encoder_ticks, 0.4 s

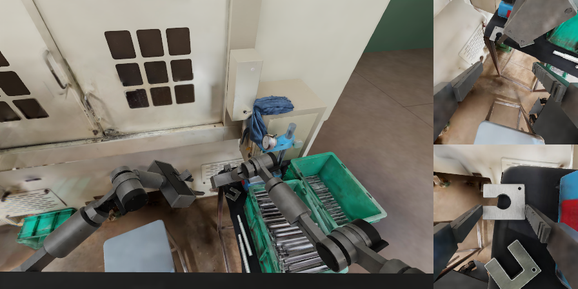R joints 142 -106 -109 -29 3 54 5, 650 -55 15, 46 15 -87, 33 -94 1, 54. L joints -103 -90 139 -102 -10 71 1, 550 61 123, 39 -51 -77, -79 -61 0, 64. Torso joints 666. Base. Camera 145 -1 773, 69 -1 -72, 0 -100 2
3668,840,807,1714,2079,2667,2109,54,881,1019,3626,886,1929,2851,2058,64,666,0,0,2048

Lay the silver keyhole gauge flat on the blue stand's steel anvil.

3638,842,807,1581,2056,2769,2137,40,881,1019,3626,886,1929,2851,2058,63,666,0,0,2048
